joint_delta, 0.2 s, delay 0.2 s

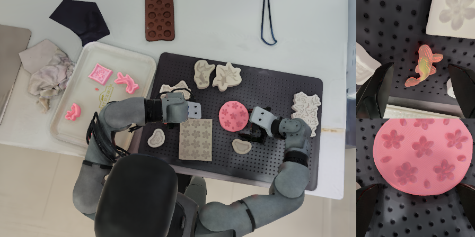R joints -67 -70 76 46 53 -21 74, 304 -231 19, 14 63 -76, 98 -22 -1, 81. L joints -109 19 -87 17 -60 88 -36, 268 27 22, -4 10 -99, -97 -24 1, 58. Camera 107 -36 774, 21 4 -98, 21 -98 0

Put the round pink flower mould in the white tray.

R500500500500500500500501 L407528508487490484425523
